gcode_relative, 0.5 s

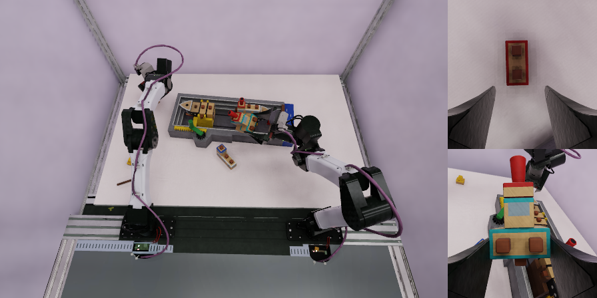R 318 -65 234, 31 95 9, 88 -32 36, 63. L 592 359 65, 48 59 -65, 78 -63 0, 61. Camera -168 6 935, 48 2 -88, 2 -100 -2

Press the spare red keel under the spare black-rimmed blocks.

T1 G91 G1 X0.0 Y0.0 Z0.0 A0.0 B0.0 C0.0 S22.1
T2 G91 G1 X7.8 Y11.9 Z-14.6 A-0.1 B0.1 C0.2 S61.6
